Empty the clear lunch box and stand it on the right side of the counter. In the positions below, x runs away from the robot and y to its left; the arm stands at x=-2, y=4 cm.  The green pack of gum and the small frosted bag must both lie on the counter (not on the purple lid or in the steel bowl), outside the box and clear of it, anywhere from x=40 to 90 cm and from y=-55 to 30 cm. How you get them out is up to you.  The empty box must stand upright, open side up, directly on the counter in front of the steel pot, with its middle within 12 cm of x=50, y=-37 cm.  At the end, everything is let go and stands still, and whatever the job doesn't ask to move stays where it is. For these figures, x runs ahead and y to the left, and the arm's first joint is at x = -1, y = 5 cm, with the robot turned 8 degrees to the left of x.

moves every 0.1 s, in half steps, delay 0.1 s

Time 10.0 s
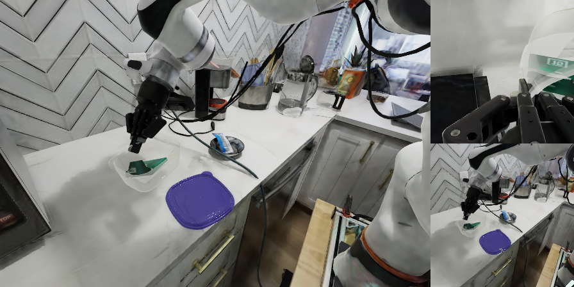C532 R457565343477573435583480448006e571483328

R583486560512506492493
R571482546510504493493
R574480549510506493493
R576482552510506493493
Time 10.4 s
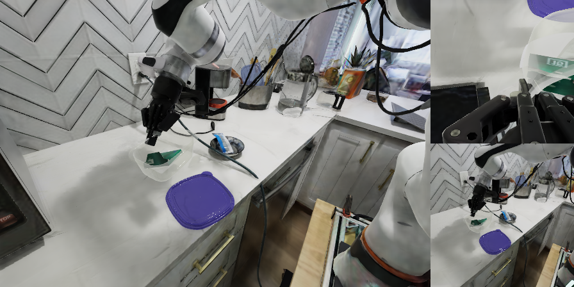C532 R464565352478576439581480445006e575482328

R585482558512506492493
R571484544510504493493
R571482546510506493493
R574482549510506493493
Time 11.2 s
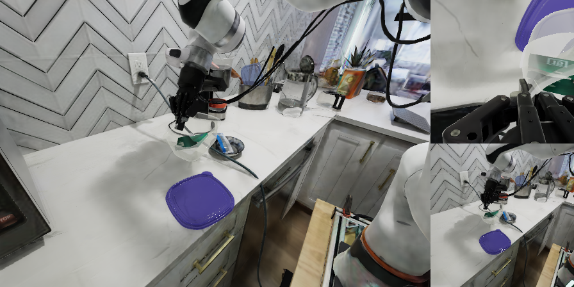C532 R480562370480582446577479440006e580480329

R579482558513504494493
R568484543510504496493
R568482546510504496493
R571482549510502496493
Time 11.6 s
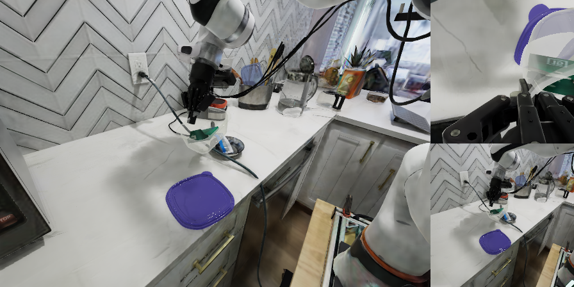C532 R488561379481585450574479436006e583479329

R579482558512502495493
R564482545510502496493
R565480549510500496493
R565480555512500495493
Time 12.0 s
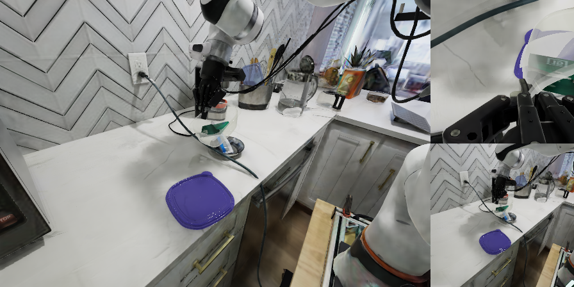C532 R496561388482587454571479433006e585478330

R570480563512500495493
R558480550510498496493
R559480554510498496493
R560482559513498494493
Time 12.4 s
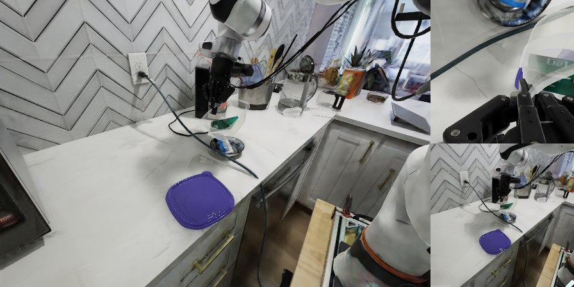C532 R504560396484589458570480431006e586478331

R567484569515498492493
R554486554512498495493
R555488558512496495493
R557490564512496492493
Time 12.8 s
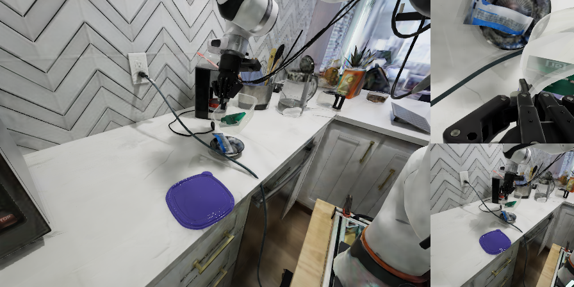C532 R512559404486592463568482429006e587478332

R564492574513496491493
R551492559510496493493
R553492562512494492493
R554492567513494491493
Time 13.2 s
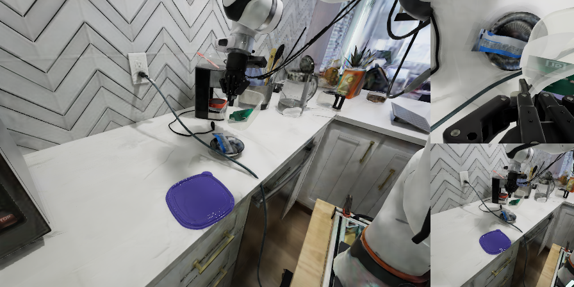C532 R519559413489594467567483428006e587479334

R562492576515494489493
R549492561512494492493
R552492564513494491493
R554494570515492489493
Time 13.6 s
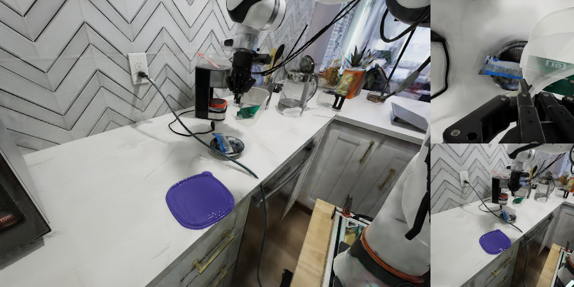C532 R527559422494596473567484428006e587480336

R562494579516492488493
R547494565513492491493
R549494566513492491493
R546494566515492492493
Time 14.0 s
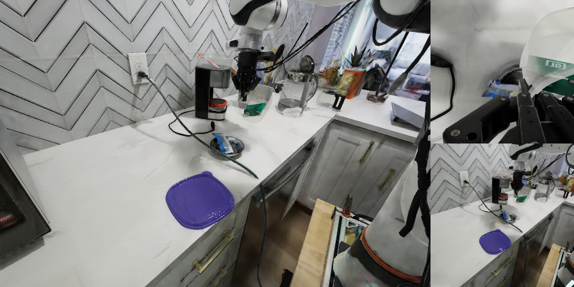C532 R534560431500598478567484428006e586481339

R546494566516492491493
R542494565515494492493
R534494559513494494493
R528494553514494495493
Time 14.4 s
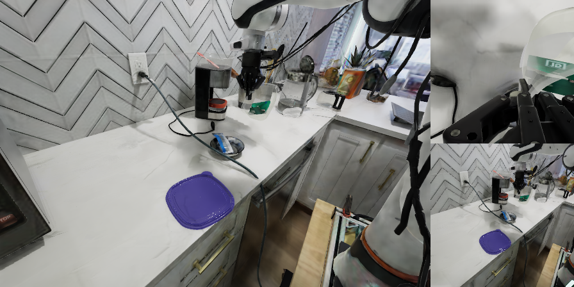C532 R541560438505598482568483428006e585483341

R523492547513494496493
R520492541513494496493
R518490538511494498493
R516490536511494498493
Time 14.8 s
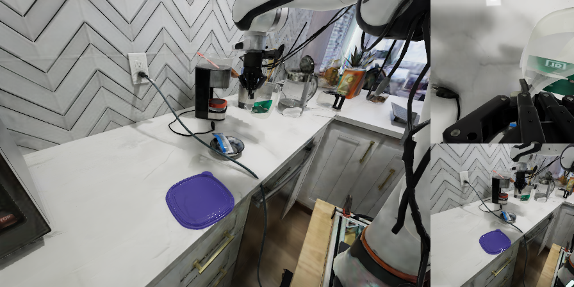C532 R543560442507598484568483428006e584484343

R516492536511494498493
R516492536511494498493
R514492531510496499493
R510490526508496500493
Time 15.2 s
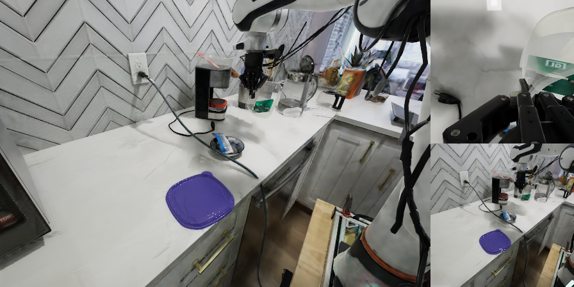C532 R545561445509599486568484428006e584484344

R507490523508496500493
R507490520508494500493
R506490519508494500493
R506490519508496500493
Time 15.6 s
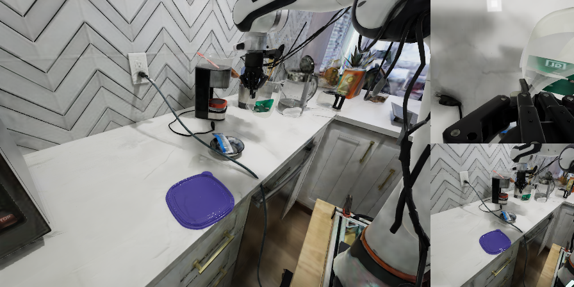C532 R546561445509599486568484428006e584484344

R505490514506496500493
R504492507
R500496503
R499498499
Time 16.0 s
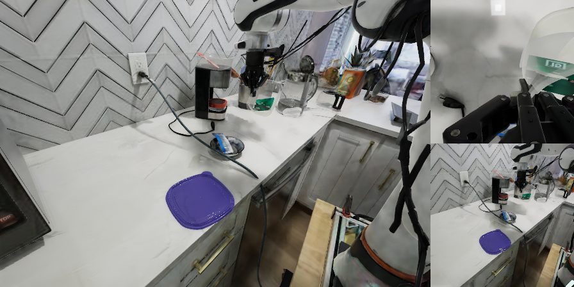C532 R546560448509599489569486429006e584484344

hold
hold
hold
hold
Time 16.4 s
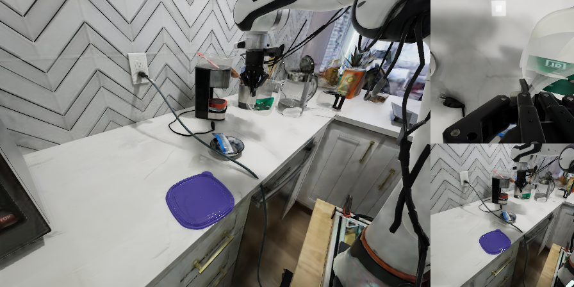C532 R546559448509599489570486430006e584484344

hold
hold
R503508500507500496493
R505518503513498491493
R510536505524496484493
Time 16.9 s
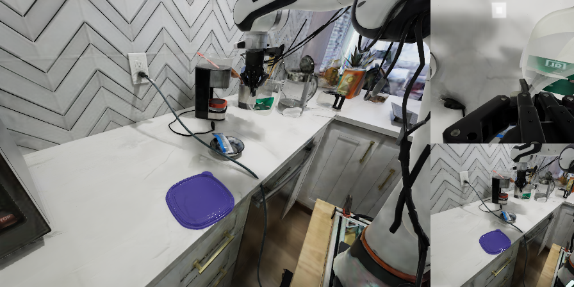C532 R547560449510599491570487430006e584484344

R514548504532494479493
R516556499538494477493
R517558495540494475493
R520558493540494475493
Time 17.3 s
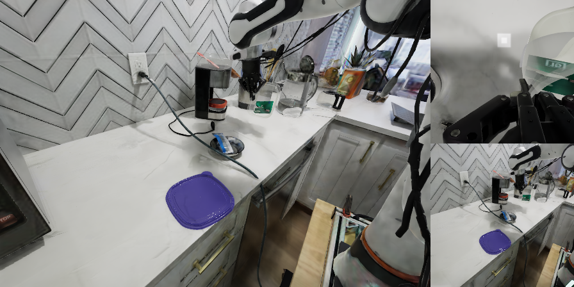C532 R548566453523597509572489431006e584483340

R522558494539492478493
R520554493539492478493
R519550494541494480493
R509532486541496480493
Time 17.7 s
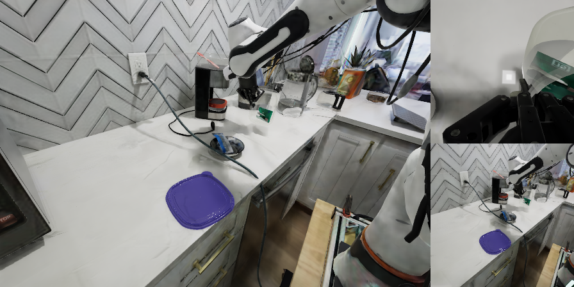C532 R550574456536588531575493434006e584481336

R500516479544496480493
R494502476545496481493
R490496474545496481493
R496496477545498484493
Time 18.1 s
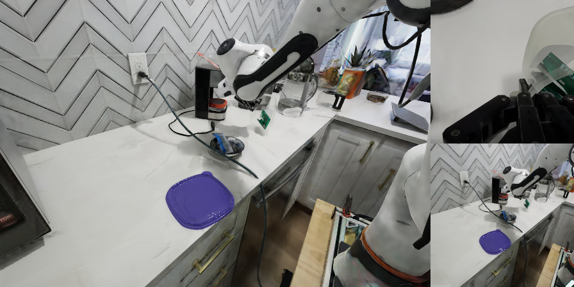C532 R550577455545575549576496436006e583480334

R502498482545502484493
R511498485545504481493
R513496488547506477493
R516490499544506480493
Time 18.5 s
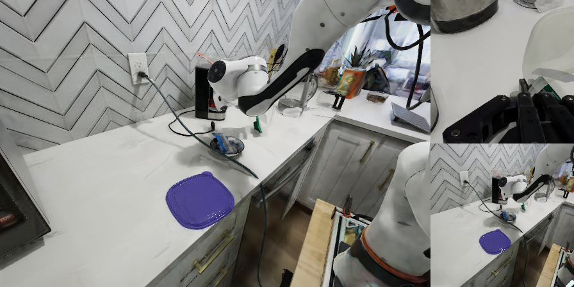C532 R548577453549557566579503439006e582480331

R518484511541506482493
R524474527528508489493
R531466537519508494493
R531464537511508498493
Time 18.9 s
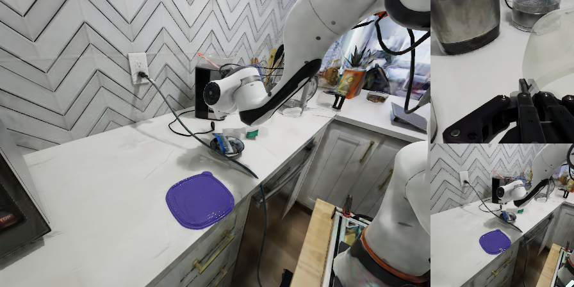C532 R549575454554538575580506440006e579481332

R526464535509506498493
R520474525506506500493
R515482516
R511488512
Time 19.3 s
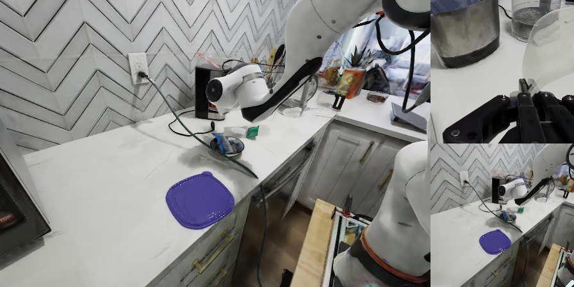C532 R552572458555536575579508439006e579481332

R509492508
R509492508
R508494506
R505494503
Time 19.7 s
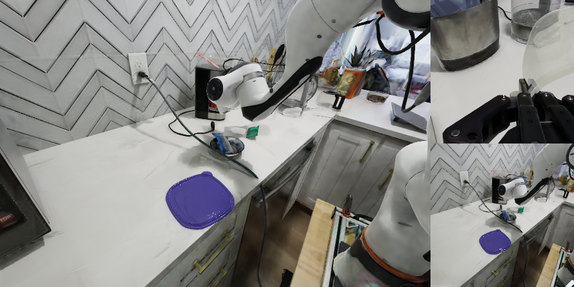C532 R552571459555536575578509438006e579481332

hold
hold
hold
hold
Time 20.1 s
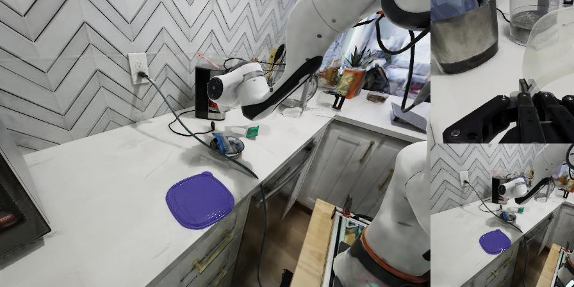C532 R553570459556535575578509438006e579481332

hold
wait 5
R504500504500502506493
R508496509498506513493
R516492515496514528493
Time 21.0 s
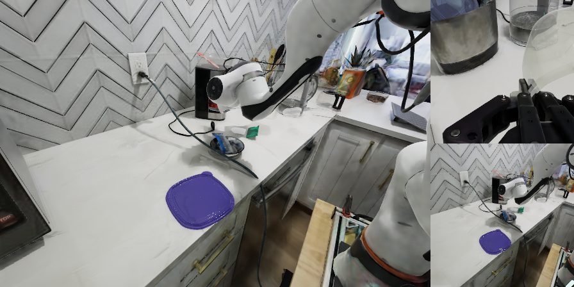C532 R553570459556535575578509437006e579481332

R523488520494518541493
R526486523492520548493
R530482524491520553493
R531482523491520553493
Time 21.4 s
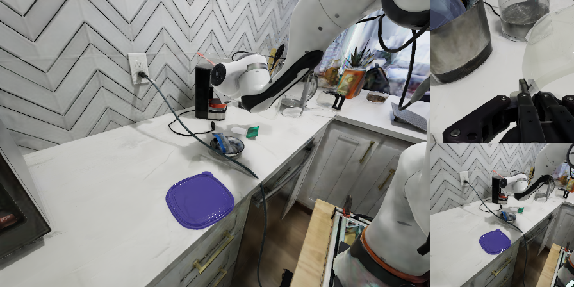C532 R557568462558545568568519429006e582481333

R530482521491520553493
R530484521491520553493
R529486520493520555493
R530488521493520555493
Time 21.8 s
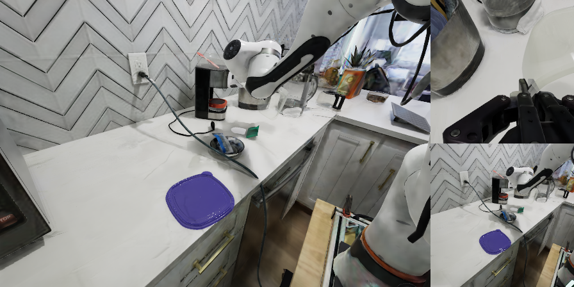C532 R563565466553561559552531421006e587479334

R530488521494520554493
R531488523494520554493
R531488523496520552493
R531490523496520552493
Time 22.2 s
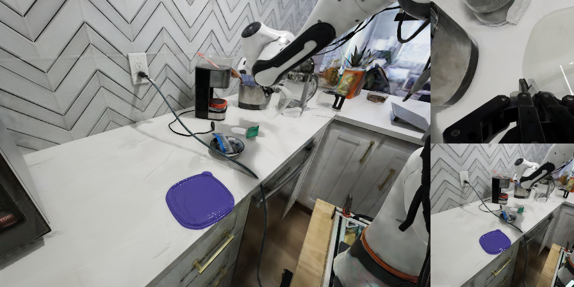C532 R569564469542576550533538414006e591478334

R533490522497520554493
R533492522497520554493
R536492522499520552493
R536494522497522551493
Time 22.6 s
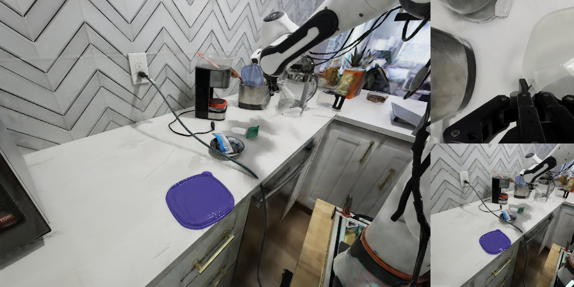C532 R575564472527586543512541409006e594478335

R534496520497522551493
R534496520499522550493
R535498525499522550493
R538504525500524548493
